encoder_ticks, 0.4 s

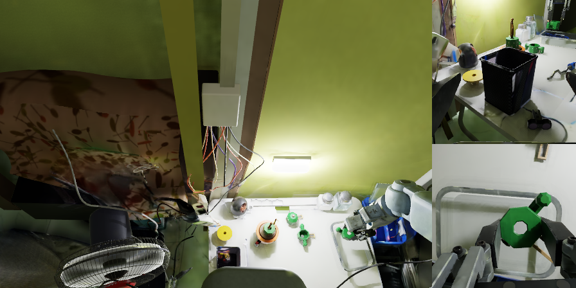R joints -112 -32 35 95 28 16 -44, 359 -400 89, -7 22 -97, 95 32 0, 40. L joints 126 -65 -35 -116 -15 -34 37, 188 96 128, 67 -74 -9, -74 -67 0, 100. Camera 15 54 1300, 49 1 -87, 2 -100 0
776,1683,2449,3124,2371,2233,1544,40,3482,1309,1648,728,1881,1658,2467,100

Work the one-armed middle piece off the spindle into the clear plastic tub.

702,1687,2461,3052,2338,2291,1575,0,3482,1309,1648,728,1881,1658,2467,101
